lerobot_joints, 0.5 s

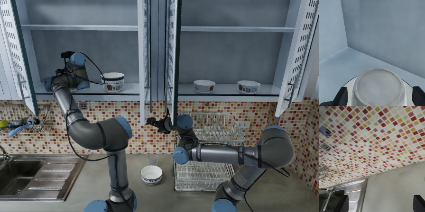R joints -22 -66 -124 -20 65 61, 409 42 452, 71 54 -45, 16 -75 -65, 87. L joints -53 -93 -63 -50 90 0, 611 593 732, 74 53 -40, 58 -81 0, 88. Camera -774 10 1057, 93 -1 -37, -1 -100 0
{"right_j1.pos": -21.7, "right_j2.pos": -66.4, "right_j3.pos": -123.7, "right_j4.pos": -20.2, "right_j5.pos": 64.7, "right_j6.pos": 61.3, "right_grip.pos": 100, "left_j1.pos": -53.0, "left_j2.pos": -92.9, "left_j3.pos": -62.9, "left_j4.pos": -49.6, "left_j5.pos": 89.8, "left_j6.pos": 0.1, "left_grip.pos": 100}

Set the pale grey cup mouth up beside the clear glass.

{"right_j1.pos": -21.7, "right_j2.pos": -66.4, "right_j3.pos": -123.7, "right_j4.pos": -20.2, "right_j5.pos": 64.7, "right_j6.pos": 61.3, "right_grip.pos": 100, "left_j1.pos": -52.9, "left_j2.pos": -94.5, "left_j3.pos": -62.4, "left_j4.pos": -48.6, "left_j5.pos": 89.7, "left_j6.pos": 0.2, "left_grip.pos": 54}
